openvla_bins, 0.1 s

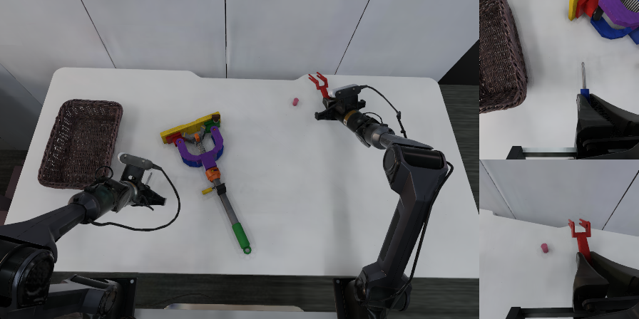R 294 -195 1021, -29 -54 79, 95 -28 16, 15. L -270 92 852, -4 10 99, 96 27 1, 13. Camera 903, 3 -41 -91

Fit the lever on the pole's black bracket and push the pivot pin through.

122 131 112 125 129 131 0 137 130 128 116 143 146 0
